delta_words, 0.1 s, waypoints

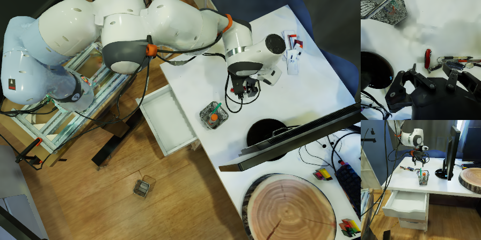R 287 962 364, 0 100 -1, -19 1 98, 86. Camera 1038, 0 98 21, 100 0 0

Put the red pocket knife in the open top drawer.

R down 30 tipaway 1 close 44
